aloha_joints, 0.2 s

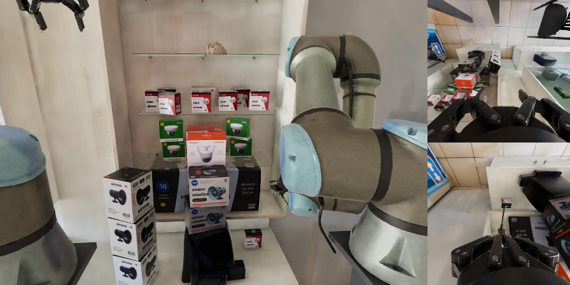R joints 71 -26 135 -243 -79 -11, 538 -297 405, 70 -3 -72, 5 100 0, 3. L joints 73 -126 112 -103 -83 -16, 375 362 961, 47 -1 -88, -1 100 -2, 87. Camera -329 33 856, 96 -7 -27, -7 -100 0
[1.267, -2.197, 1.955, -1.806, -1.450, -0.276, 0.99, 1.237, -0.446, 2.351, -4.239, -1.380, -0.199, 0.03]

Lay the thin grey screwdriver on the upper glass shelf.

[1.267, -2.197, 1.955, -1.806, -1.450, -0.276, 0.99, 1.207, -0.715, 2.467, -4.066, -1.306, -0.278, 0.00]
